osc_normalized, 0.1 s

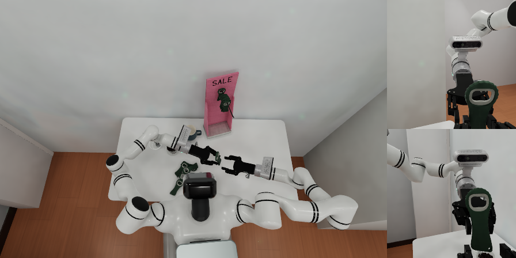R 234 -134 370, 33 91 -23, 94 -34 0, 48. L 250 -88 389, -34 -91 -23, -94 35 1, 30. Camera -107 21 1411, 46 0 -89, -3 -100 -1

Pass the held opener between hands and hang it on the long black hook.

[0.025, 0.047, -0.011, -0.009, -0.006, 0.007, -0.58, 0.000, 0.000, 0.000, 0.000, 0.000, 0.000, 1.00]
